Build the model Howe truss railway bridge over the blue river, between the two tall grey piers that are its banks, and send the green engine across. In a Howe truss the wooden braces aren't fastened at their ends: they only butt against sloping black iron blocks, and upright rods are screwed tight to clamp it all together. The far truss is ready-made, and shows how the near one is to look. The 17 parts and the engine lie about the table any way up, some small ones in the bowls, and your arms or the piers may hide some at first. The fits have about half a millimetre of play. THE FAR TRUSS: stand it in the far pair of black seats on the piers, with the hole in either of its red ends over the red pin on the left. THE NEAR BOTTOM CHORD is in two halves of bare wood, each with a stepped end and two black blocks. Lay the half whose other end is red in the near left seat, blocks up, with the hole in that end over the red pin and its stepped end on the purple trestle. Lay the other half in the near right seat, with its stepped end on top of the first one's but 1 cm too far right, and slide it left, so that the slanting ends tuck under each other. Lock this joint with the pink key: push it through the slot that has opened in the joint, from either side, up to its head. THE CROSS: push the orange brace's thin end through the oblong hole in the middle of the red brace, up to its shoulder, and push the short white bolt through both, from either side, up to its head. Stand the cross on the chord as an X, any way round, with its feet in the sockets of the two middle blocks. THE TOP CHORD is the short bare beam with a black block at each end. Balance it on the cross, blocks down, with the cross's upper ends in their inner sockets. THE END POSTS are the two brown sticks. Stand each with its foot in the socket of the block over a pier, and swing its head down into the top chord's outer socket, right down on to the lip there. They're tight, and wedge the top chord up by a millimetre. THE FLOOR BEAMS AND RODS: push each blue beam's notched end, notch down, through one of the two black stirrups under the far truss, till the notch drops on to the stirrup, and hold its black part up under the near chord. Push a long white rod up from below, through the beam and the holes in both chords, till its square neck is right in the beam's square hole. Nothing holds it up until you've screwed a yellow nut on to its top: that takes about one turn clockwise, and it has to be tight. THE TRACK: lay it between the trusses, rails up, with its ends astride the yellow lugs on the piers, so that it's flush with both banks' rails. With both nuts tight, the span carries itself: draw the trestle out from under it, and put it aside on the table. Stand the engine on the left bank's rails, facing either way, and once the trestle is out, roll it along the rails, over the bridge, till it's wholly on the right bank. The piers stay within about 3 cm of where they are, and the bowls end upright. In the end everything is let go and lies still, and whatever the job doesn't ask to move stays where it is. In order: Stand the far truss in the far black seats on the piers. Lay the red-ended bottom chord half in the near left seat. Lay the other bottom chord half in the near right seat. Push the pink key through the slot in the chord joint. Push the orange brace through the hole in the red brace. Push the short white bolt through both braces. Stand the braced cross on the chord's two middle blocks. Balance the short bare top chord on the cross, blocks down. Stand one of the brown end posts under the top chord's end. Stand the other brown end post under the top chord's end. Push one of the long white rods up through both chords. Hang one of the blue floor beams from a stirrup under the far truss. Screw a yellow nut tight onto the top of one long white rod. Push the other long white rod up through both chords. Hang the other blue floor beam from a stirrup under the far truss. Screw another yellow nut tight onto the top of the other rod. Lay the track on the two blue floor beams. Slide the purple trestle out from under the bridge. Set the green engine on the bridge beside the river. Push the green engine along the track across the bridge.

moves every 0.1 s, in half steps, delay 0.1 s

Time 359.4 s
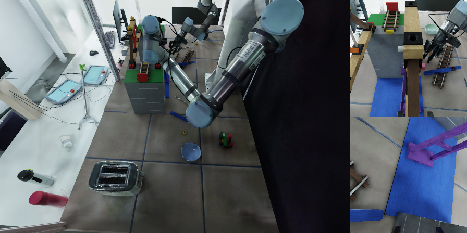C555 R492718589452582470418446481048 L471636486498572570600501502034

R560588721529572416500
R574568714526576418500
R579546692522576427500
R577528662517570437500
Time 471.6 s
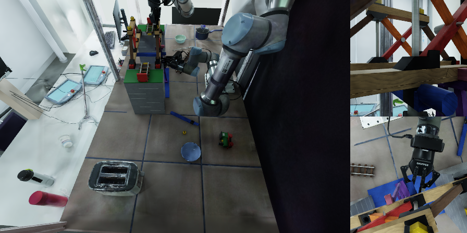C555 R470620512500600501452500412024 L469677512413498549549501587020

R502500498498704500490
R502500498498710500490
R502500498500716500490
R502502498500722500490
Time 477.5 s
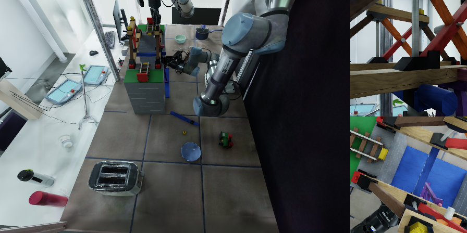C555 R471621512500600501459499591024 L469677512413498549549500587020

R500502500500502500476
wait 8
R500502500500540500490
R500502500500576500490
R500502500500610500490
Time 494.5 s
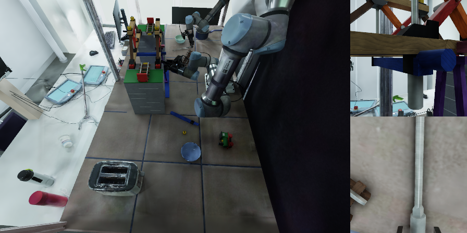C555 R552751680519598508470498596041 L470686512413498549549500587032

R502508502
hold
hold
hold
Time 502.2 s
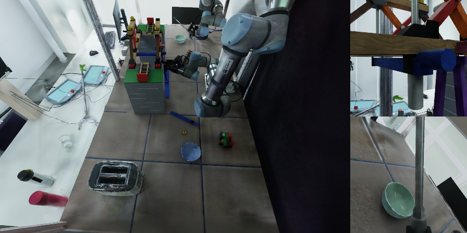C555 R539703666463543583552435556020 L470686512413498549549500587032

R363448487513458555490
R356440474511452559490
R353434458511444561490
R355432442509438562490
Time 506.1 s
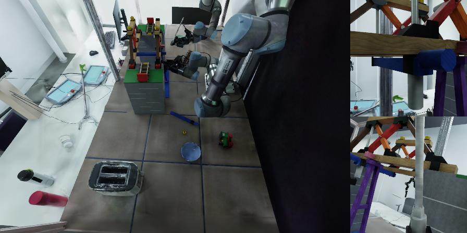C555 R492695587419492442444478580020 L470686512413498549549500587032

R463606410498464436490
R468592432501472440490
R477568451499482452490
R486544469500488468490
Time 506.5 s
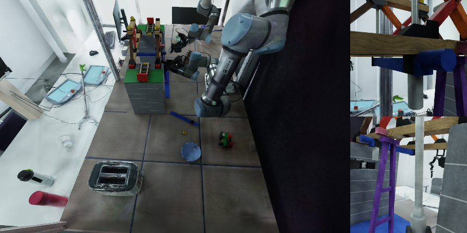C555 R488707577429512430430494571020 L470686512413498549549500587032

R493524482499494480490
R497512490499498490490
R500504494
R500502496
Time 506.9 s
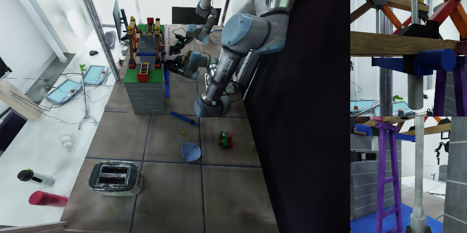C555 R487710575432517429428499569020 L470686512413498549549500587032

R500500496
R500500496
hold
hold
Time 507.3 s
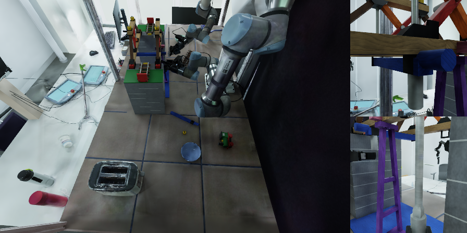C555 R487710574432517429428500569020 L470686512413498549549500587032

L524504493
L579512476500502504500
L651518448500502506500
L716514416
L686508424
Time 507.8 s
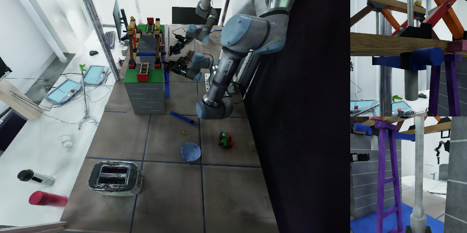C555 R487710574432517429428500569019 L481688508413497549549501587032

L697496405500500500500
L681484402500498496500
L651480412500498494500
L607482434
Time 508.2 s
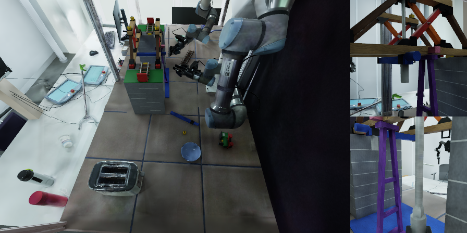C555 R487710574432517429428500569019 L502687499413496549549501587032

L566486456
L535492476
L517496489
L508498494
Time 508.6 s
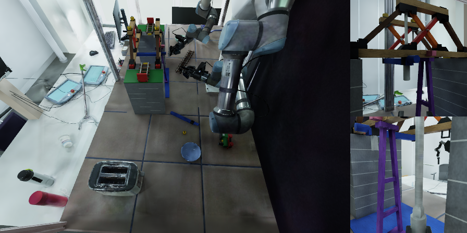C555 R487710574432517429428500569019 L512686492413498549549501587032

L504500498
hold
hold
hold
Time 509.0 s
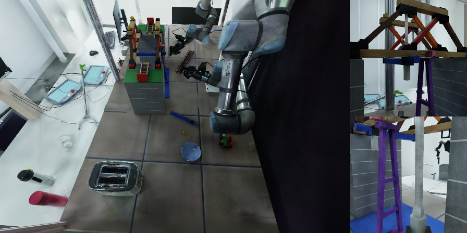C555 R487710574432517429428500569019 L513686492413498549549500587032

L496498496502498500500
L487494483508492500500
L474486461516484497500
L458480434528474494500
L443472403540464492500
L433470373551454489500
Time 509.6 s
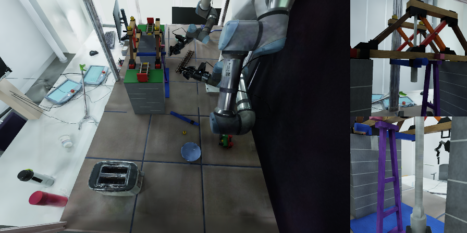C555 R487710574432517429428500569019 L511684488410496543543495590032

L425472346563446487500
L426478322573438482500
L431488301583434479500
L440502289591430475500
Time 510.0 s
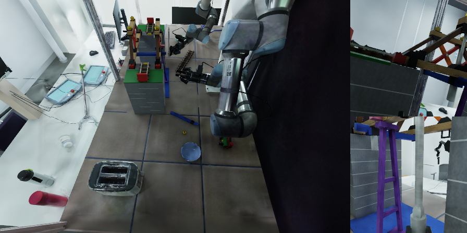C555 R487710574432517429428500569019 L502681471403494522523470593032

L454520284597426473500
L470538287602424468500
L487558298606426464500
L506574317608426462500
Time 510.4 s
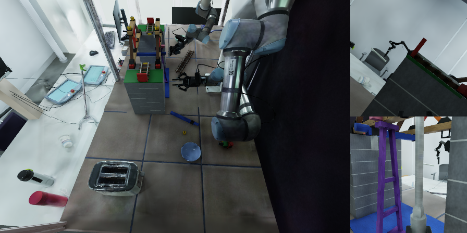C555 R487710574432517429428500569019 L496683442401505486487431571032

L523586342608430460500
L539592372608434458500
L551592403604438456500
L560588433600444456500
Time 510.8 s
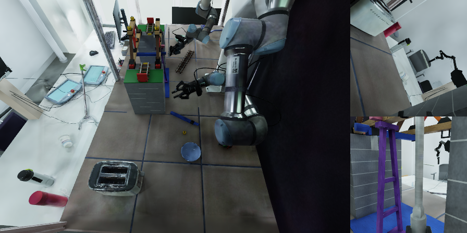C555 R487710574432517429428500569019 L498693423411532467458413527032

L568580462596448457500
L571570484588454457500
L570556502580462460500
L567542514570468464500
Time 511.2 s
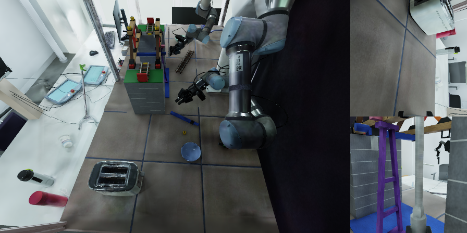C555 R487710574432517429428500569019 L507703418427561468442421483032

L559530521558474469500
L549520523547480475500
L537512518533486482500
L523506513521492489500
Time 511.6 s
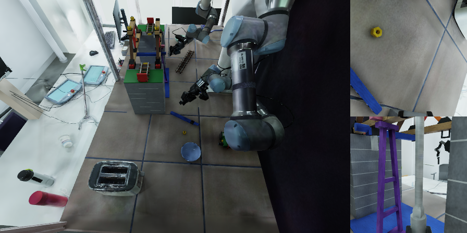C555 R487710574432517429428500569019 L513707420438575476436434461032

L512502507512496493500
L504500504506498496500
L502500500
hold
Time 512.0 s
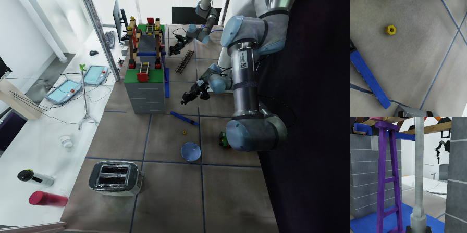C555 R487710574432517429428500569019 L515707421441579480434440455032

hold
L500504498502498500500
L508516496508494498500
L520532493516490493500
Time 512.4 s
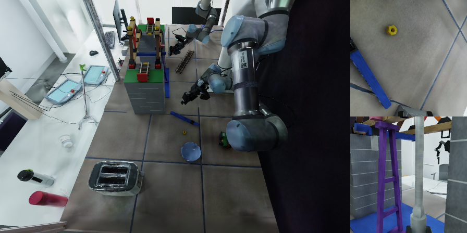C555 R487710574432517429428500569019 L516707421442579481434440455032

L533554486523484489500
L549570477533480484500
L562582471539474478500
L576588464545470474500
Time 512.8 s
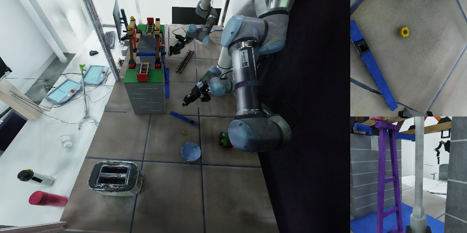C555 R487710574432517429428500569019 L520714420447584486435449443032

L588588455548468469500
L595582449548466467500
L599570442548466465500
L599556438544466464500
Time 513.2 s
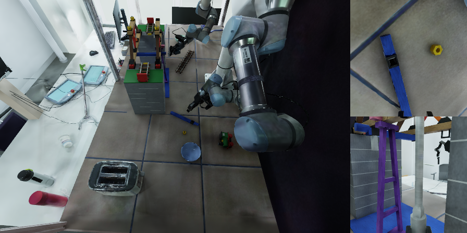C555 R487710574432517429428500569019 L530724415460591498439471427032

L595542437540468466500
L585530441534472468500
L573518448529478472500
L554512459521484479500
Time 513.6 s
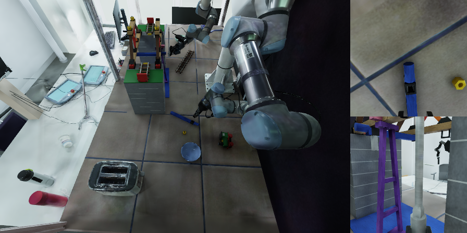C555 R487710574432517429428500569019 L541728408472596509446493416032

L537506472513490485500
L521504483506494492500
L511504489
L506504492
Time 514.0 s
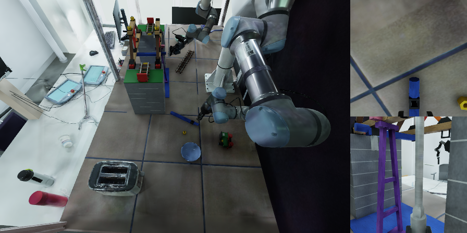C555 R487710574432517429428500569019 L545729405477596513449500414032

L502504494
L502504496
hold
hold
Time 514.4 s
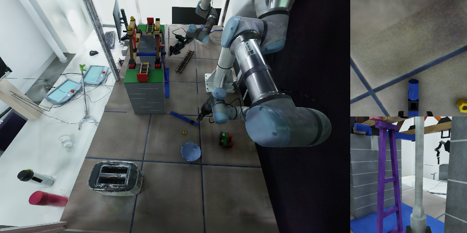C555 R487710574432517429428500569019 L545729404478597513450500413032

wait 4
L500510502502500500510
L500522502502500500510
L500534502502500500510
L500536502502500500510
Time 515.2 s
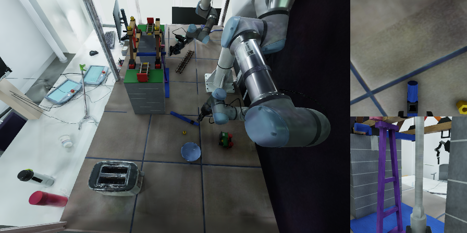C555 R487710574432517429428500569019 L545731404478597513450500413041

L500540500
L500542500
L502546500
L502548500
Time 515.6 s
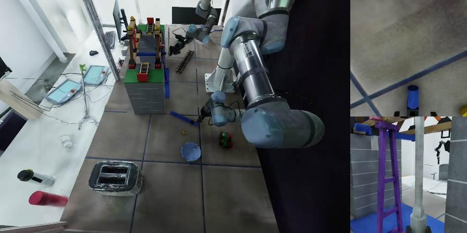C555 R487710574432517429428500569019 L545736404478597513450500413042

L502548502
L500542502
L498542502
L496542504
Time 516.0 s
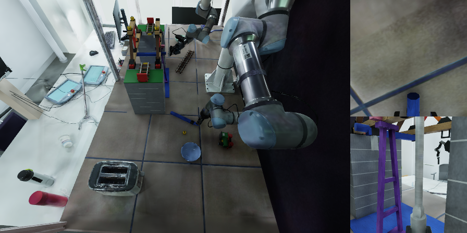C555 R487710574432517429428500569019 L545741404478597513450500413042

L494544504
L496540506
L494540506
L492540506
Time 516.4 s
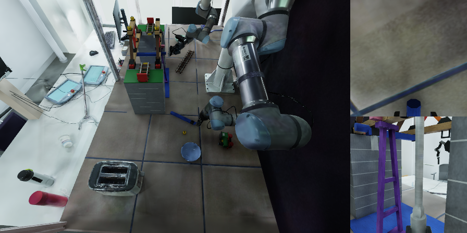C555 R487710574432517429428500569019 L545747404478597513450500413042

L492532506
L492530506
L492526506
L494518504
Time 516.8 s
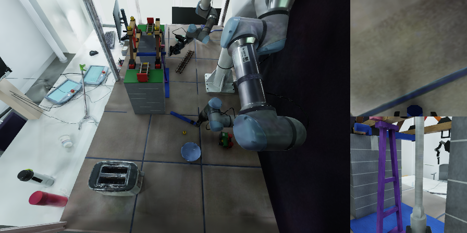C555 R487710574432517429428500569019 L544751404478597513450500413042

L496512504
L498506502
L498504502
hold
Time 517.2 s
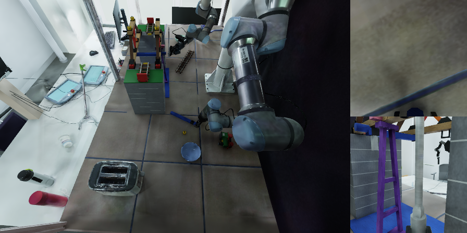C555 R487710574432517429428500569019 L544752405478597513450500413042

hold
L500500502500500500460
L500498502500500500460
L500498500500500500460
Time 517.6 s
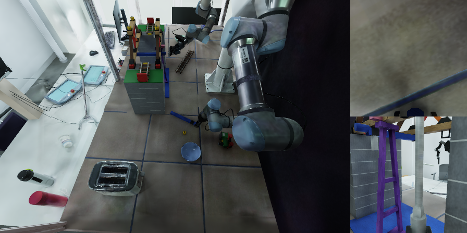C555 R487710574432517429428500569019 L544752405478597514450501413042

hold
L500498500500500500474
L500498500500500500479
L500500500500500500479
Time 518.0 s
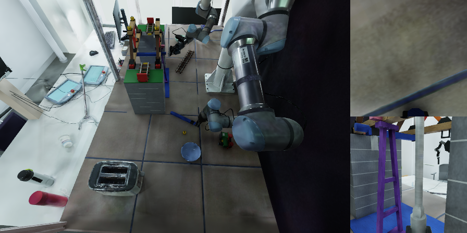C555 R487710574432517429428500569019 L544752405478597514450501413021

L500500500500500500479
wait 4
L500488498
L500476498
L500476500
L500468500
L500464500
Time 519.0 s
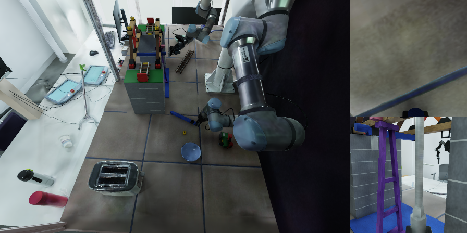C555 R487710574432517429428500569019 L544750405478597514450501413021

L500458500
L502454500
L502460500
L500460500
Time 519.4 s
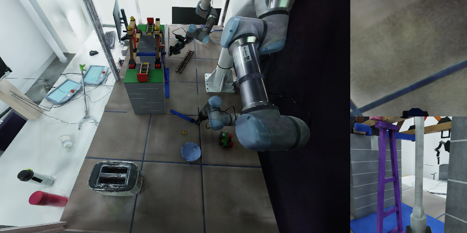C555 R487710574432517429428500569019 L544746405478597514450501413021

L500458500
L500456500
L500456500
L500468502
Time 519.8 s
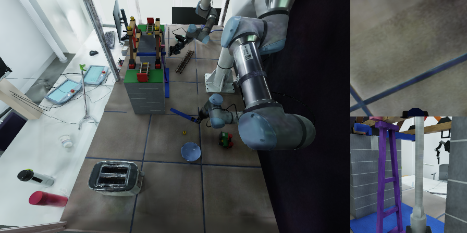C555 R487710574432517429428500569019 L544740405478597514450501413021

L500478502
L500488502
L500494500
hold
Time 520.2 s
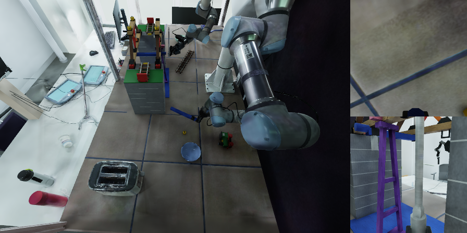C555 R487710574432517429428500569019 L544737405478597514450501413021

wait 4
L500504508
L502512530
L502524566500504496490
L502534610500506494490
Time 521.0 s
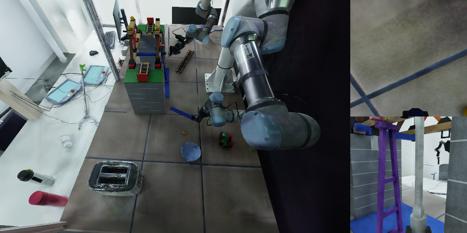C555 R487710574432517429428500569019 L544738406478597513450501413021

L505540656499508490490
L505540700499510488490
L505530736499510486490
L507514768501512484490
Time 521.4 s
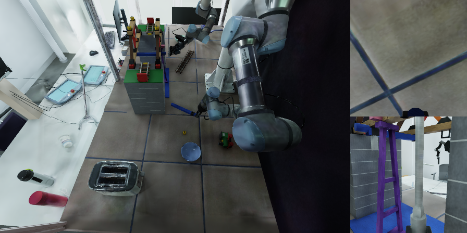C555 R487710574432517429428500569019 L544743426483598514447502415021

L506504712501510486490
L508484726501510486490
L511462736501512484490
L514436760501512484490
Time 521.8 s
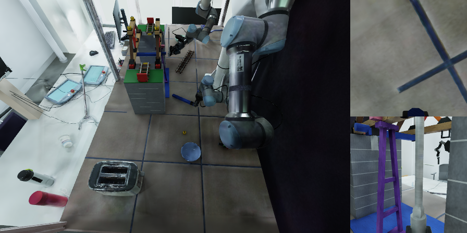C555 R487710574432517429428500569019 L545743454489598514443506418021

L513442708501510486490
L516420709501510486490
L517404703501512486490
L521386705501512486490
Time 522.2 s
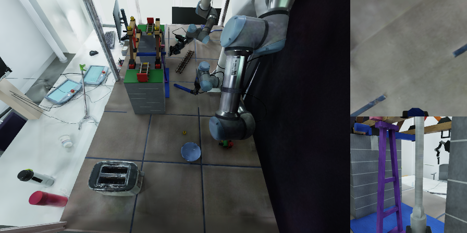C555 R487710574432517429428500569019 L547736481496599515440510420021

L523374697503512486490
L524374673503510488490
L520388641503508490490
L516412601502506492490
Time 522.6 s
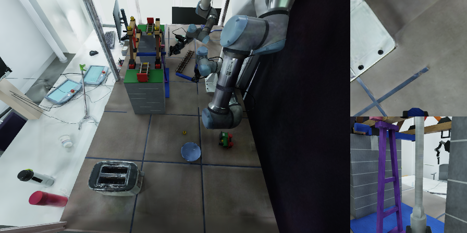C555 R487710574432517429428500569019 L549723501502599516437514423021

L512440565502504494490
L506464538
L503480520
L501490510
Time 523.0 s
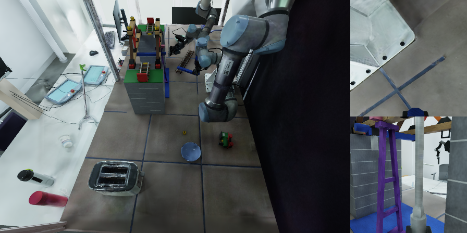C555 R487710574432517429428500569019 L551715511505598516436516425021

L500494506
L500496504
hold
hold
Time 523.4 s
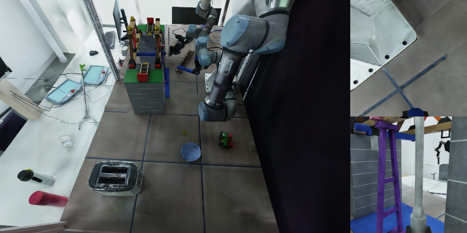C555 R487710574432517429428500569019 L551714511506598517436516425021

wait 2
L486498509498496502490
L446490537496482508490
L388472576493464514490
L324442616489442521490
L268400647487424527490
